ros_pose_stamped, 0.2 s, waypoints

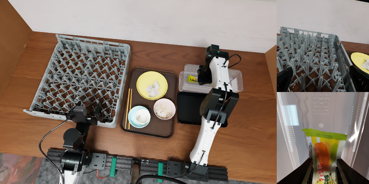R 484 -329 52, -1 -7 -100, -100 4 1, 33. L 243 243 177, 99 -2 -11, -1 -99 13, 91. Camera 41 7 899, 37 2 -93, 10 -100 2
right_pose: {position: {x: 0.4842, y: -0.3290, z: 0.0516}, orientation: {x: 0.694, y: -0.719, z: 0.024, w: 0.029}}
right_gripper: {position: 0.0327}
left_pose: {position: {x: 0.2426, y: 0.2427, z: 0.1767}, orientation: {x: 0.745, y: 0.042, z: 0.663, w: 0.051}}
left_gripper: {position: 0.0914}

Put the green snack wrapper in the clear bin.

right_pose: {position: {x: 0.4820, y: -0.3296, z: 0.0465}, orientation: {x: 0.694, y: -0.719, z: 0.022, w: 0.037}}
right_gripper: {position: 0.0254}
left_pose: {position: {x: 0.2426, y: 0.2427, z: 0.1769}, orientation: {x: 0.745, y: 0.042, z: 0.664, w: 0.051}}
